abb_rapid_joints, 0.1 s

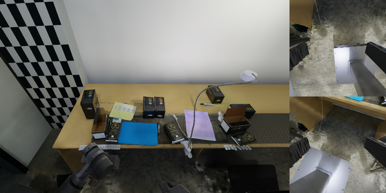R joints 74 -105 -112 -103 -34 60 15, 275 -86 144, 58 22 -79, 37 -93 0, 96. L joints 79 106 -58 -95 20 111 -40, 379 202 146, 18 -1 -98, -7 -100 0, 96. Torso joints 204. Base. Camera 59 0 953, 75 -1 -66, 0 -100 1
T_ROB_R: MoveAbsJ [74.5,-104.5,-112.3,-102.5,-34.4,59.9,14.8], vmax, fine, tool0;
T_ROB_R: g_MoveTo 95.8;
T_ROB_L: MoveAbsJ [78.6,105.5,-58.0,-95.3,20.2,110.7,-39.6], vmax, fine, tool0;
T_ROB_L: g_MoveTo 96.0;
Set_torso [204.1];
Set_base [0.0,0.0,0.0];

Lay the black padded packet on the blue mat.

T_ROB_R: g_MoveTo 95.9;
Set_base [10.3,-0.3,0.0];
